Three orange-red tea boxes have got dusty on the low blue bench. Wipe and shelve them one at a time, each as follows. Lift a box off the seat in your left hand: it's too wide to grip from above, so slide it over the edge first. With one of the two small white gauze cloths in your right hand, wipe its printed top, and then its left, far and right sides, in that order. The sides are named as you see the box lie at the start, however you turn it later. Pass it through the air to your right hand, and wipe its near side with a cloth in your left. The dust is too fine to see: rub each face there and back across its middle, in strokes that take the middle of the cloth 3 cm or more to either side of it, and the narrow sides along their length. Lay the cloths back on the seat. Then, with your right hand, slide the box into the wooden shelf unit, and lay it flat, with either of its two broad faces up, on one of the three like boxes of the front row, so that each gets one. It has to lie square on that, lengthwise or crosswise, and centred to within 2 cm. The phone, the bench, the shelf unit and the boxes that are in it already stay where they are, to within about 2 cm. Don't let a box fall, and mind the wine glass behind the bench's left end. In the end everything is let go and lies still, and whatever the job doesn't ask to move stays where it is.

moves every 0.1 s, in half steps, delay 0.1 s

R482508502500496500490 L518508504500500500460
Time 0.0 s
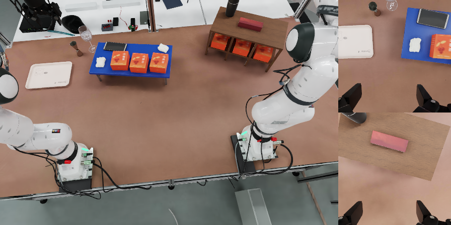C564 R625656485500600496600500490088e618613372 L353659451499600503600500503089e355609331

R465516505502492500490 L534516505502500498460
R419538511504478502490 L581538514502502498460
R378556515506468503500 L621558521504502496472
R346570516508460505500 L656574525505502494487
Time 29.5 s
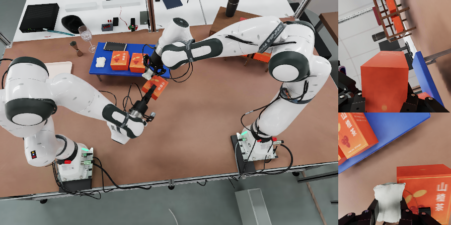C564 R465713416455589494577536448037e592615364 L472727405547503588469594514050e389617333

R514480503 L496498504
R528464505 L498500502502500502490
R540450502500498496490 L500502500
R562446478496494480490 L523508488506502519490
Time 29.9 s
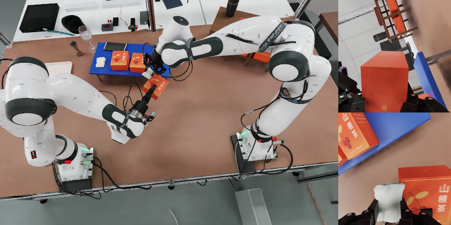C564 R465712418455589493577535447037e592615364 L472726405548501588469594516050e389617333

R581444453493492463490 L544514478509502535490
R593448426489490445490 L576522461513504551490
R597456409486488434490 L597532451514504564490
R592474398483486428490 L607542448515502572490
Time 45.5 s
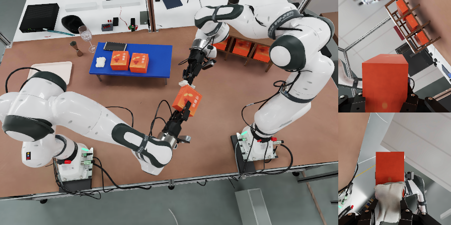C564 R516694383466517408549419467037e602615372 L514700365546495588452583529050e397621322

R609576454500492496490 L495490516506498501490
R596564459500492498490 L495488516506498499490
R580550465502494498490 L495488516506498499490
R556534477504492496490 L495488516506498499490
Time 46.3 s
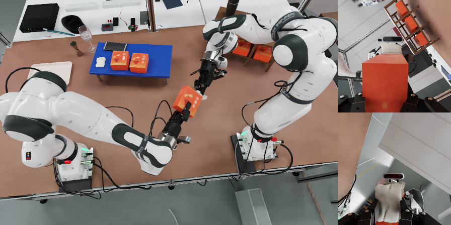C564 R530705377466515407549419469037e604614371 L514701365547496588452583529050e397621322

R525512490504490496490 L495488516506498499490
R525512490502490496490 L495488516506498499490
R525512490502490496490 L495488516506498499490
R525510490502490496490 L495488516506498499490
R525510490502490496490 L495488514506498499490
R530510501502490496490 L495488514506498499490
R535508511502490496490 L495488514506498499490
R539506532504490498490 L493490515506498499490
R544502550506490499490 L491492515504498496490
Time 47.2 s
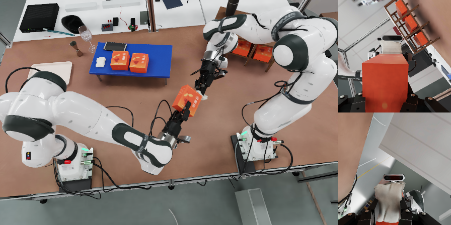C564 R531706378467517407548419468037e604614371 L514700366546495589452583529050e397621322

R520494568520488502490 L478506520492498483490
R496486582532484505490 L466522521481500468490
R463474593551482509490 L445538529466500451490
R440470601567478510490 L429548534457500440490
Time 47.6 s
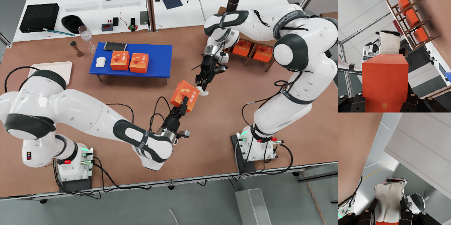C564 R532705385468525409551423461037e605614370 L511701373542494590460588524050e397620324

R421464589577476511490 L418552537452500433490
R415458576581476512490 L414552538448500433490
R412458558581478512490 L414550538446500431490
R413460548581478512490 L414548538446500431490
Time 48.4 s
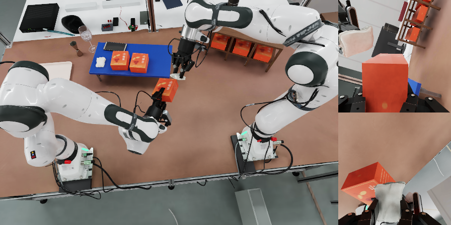C564 R502694398473580446569477431037e606611355 L486716393537510592530593478050e387616328

R395542508577482511490 L418544537448502429490
R395554510575484511490 L418544537448500429490
R394558520573486511490 L421542533448500431490
R391558528571486511490 L425540531450500433490
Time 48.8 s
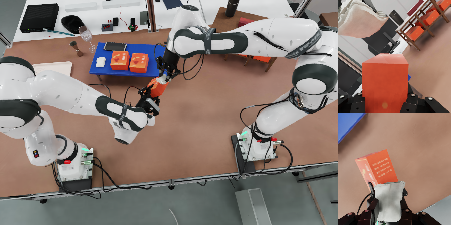C564 R484700397469593480575511435037e605610349 L473724403541518589562567458050e380613330

R409548532553488509490 L442530519461500446490
R423540529537490507490 L459520506469502461490
R449526531520494504490 L483508488482504476490
R467516533510498501490 L500500478489506487490
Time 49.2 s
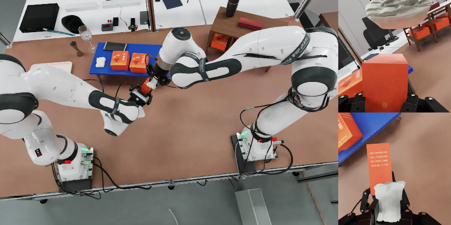C564 R472706397464593505578533446037e602611349 L463729411544523587577540450050e376612332

R473512528 L509496473493506493490
R476512522 L511496473494506495490
R472516520 L510496475494506495490
R468522517 L510496475494506495490
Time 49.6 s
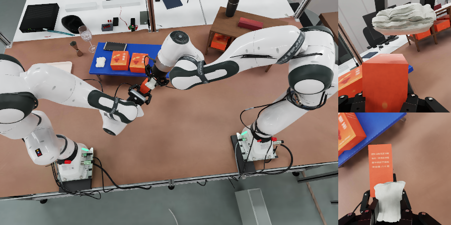C564 R471708398464593507578535448037e600611351 L462730411545524586578536450050e375612332

R464528515 L508494477496506498490
R462534515 L506494480
R462532515 L503496486
R462530515 L503498492
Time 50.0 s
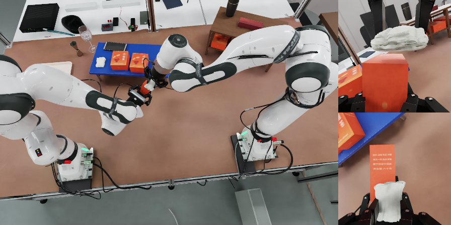C564 R469712398464593508578535448037e598612353 L463729408547525585578534447050e374612331

R466520517
R470512517
R472504520
R474502520
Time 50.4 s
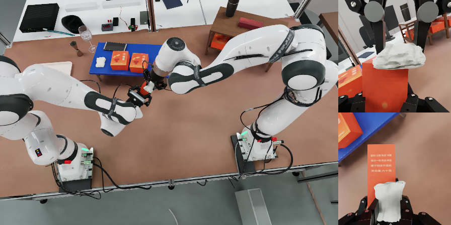C564 R468715397464593507578535448037e596613355 L463729407547525585577534447050e373611330

R474502520
R474502520
R478504518
R483504512
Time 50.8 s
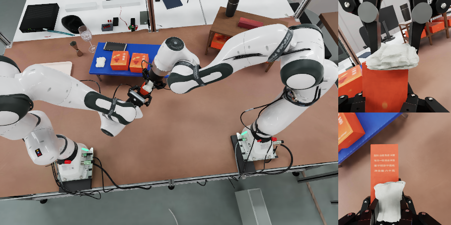C564 R466715398464593508578535448037e595613356 L463729407547525585577534447050e373611330

R491506509 L504500502
R499504508 L508498503
R504502504 L510496501
R506502503 L512496499
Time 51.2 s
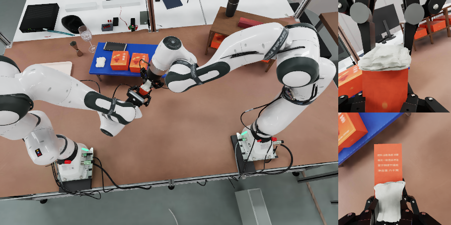C564 R464715399463593508578535448037e594614358 L462730408547525585578534447050e373611330

R508502503 L514496499
R508502503 L514496499
R508502503 L512496499
R506504503 L512496499
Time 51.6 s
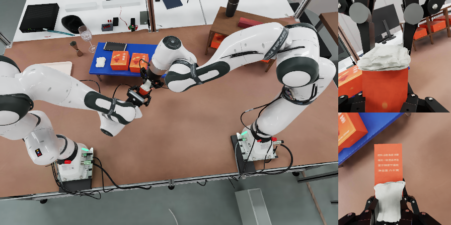C564 R464715399463593508578535448037e594614359 L462730408547525585578534447050e373611330

R506502503 L512496499
R506502501 L510496499
R506502501 L510496499
R509506511 L510494499
R514508521 L510494499
R528518547 L510494499
R542526572 L510494499
R556536592 L506496497
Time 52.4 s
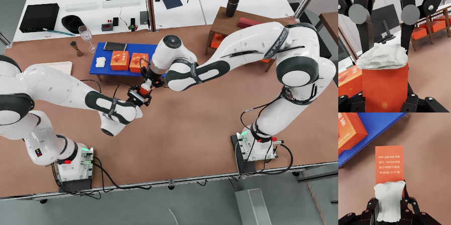C564 R465715402464593508578535447037e594614359 L463730408547525585578534447050e374612331

R565546598 L504496496
R562548586 L498498498
R556546571 L496498502
R542538540 L494498503
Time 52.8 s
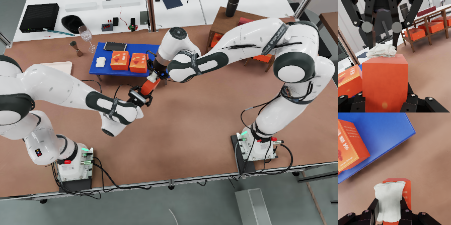C564 R472718417465593509577534447037e594614362 L464729407548525584577533446050e374612331

R532530519 L494498503
R524522502 L494496503
R520518496 L494496503
R521518494 L494496503
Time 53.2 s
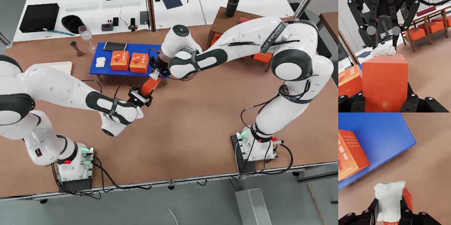C564 R474720422464593508577534447037e594615364 L464730407548525584577534446050e374612331

R521518494 L494496503
R521518494 L494496503
R521518494 L494496503
R521518494 L494496503
R521518494 L494496503
R518516484 L494496503
R517516471 L494496503
R512510441498498500490 L496496504
R506504412496496500490 L496494504
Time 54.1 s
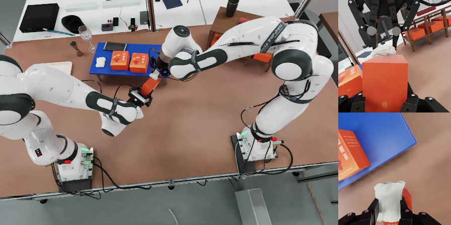C564 R474721422463593509577535447037e594615364 L464730407547525584577534446050e374612331

R493492385496496500490 L498494504
R480480366 L499490506
R469472357 L501488506
R465468358 L505486507
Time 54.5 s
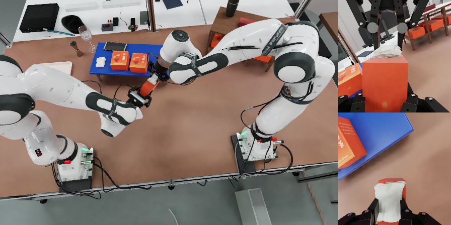C564 R471720412463592507577535447037e594614361 L463731407547526584577535446050e374612331

R469470375 L506488505
R474474389 L508488505
R486476412 L508488505
R494476431 L508490505
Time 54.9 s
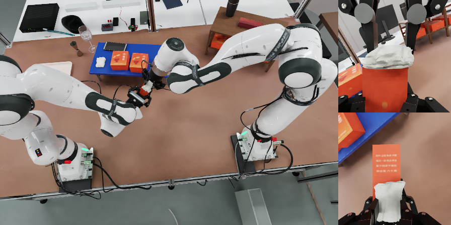C564 R465716397462592507577536447037e595613357 L462730407547525585577535447050e374612330

R512462461499498494490 L508492505
R526448482499500492490 L508496503
R535446533501500484490 L506500501
R543448580502500476490 L502508498
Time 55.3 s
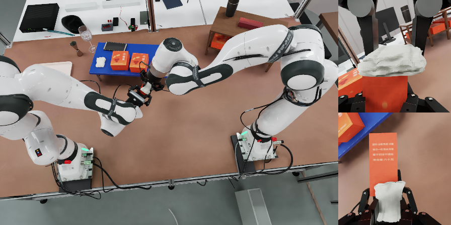C564 R465712394464593506578534447037e595613356 L463727408547523585578534447050e373611330

R544456635505498468490 L504514496
R538464672507498465490 L507514495494498501490
R525476685505496464490 L517506494494496501490
R513486686503496464490 L527496490492494501490
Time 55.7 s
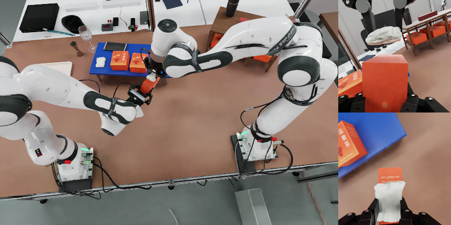C564 R473707413480597510582522447037e594614361 L465725408548522585578534448050e373611330

R504504675503494464490 L533492489490492501490
R501516665503494466490 L538488485490492499490
R496558628500496474490 L538486483490490499490
R493596598500496480490 L536488483490490499490
